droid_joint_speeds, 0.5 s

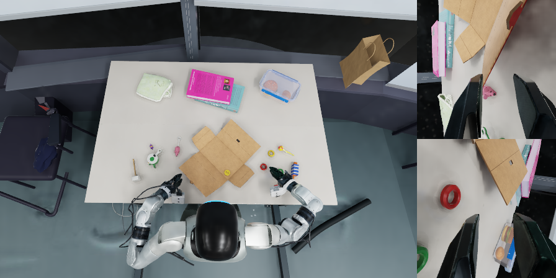R joints -9 -49 -34 33 -58 -85 17, 261 -266 83, 68 58 -44, 36 27 90, 27. L joints 26 44 17 -35 27 -23 -37, 217 150 90, 69 -54 -48, -54 6 -84, 26. Camera 57 32 1079, 33 -1 -94, 2 -100 1

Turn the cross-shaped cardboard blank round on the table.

[-0.07, -0.35, 0.54, -0.16, -1.21, 0.37, -1.68, 0.68, -0.02, 0.08, 0.07, -0.07, 0.38, -0.17, 0.10, 0.69]
